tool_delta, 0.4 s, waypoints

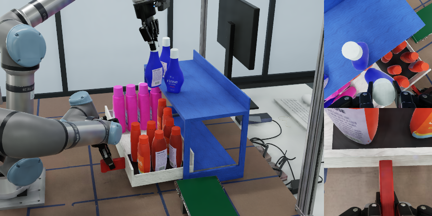R -196 939 1451, 30 95 8, 27 0 -96, 18. L -29 510 1608, 24 97 -9, -33 0 -94, 32. Camera 1005, 0 43 90, 100 0 0

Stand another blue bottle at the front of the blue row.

R502500497500501500483 L363362493516500442468
